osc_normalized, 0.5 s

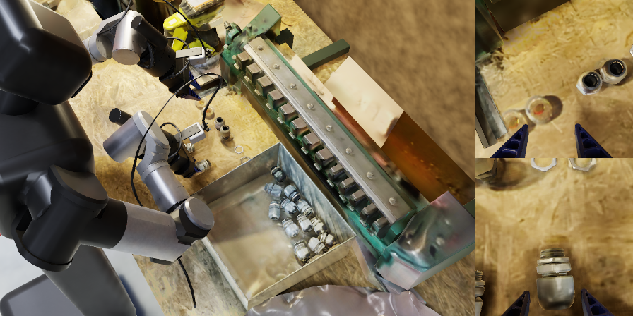R 336 -11 35, 57 -3 -82, -6 -100 0, 41. L 438 148 117, 52 -26 -81, -46 -89 -1, 38. Camera 41 -701 1281, 27 45 -85, 85 -53 0

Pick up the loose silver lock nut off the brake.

[0.350, 0.017, 0.140, 0.007, 0.076, 0.063, 0.28, -0.079, 0.198, 0.111, -0.026, -0.042, 0.348, 0.28]
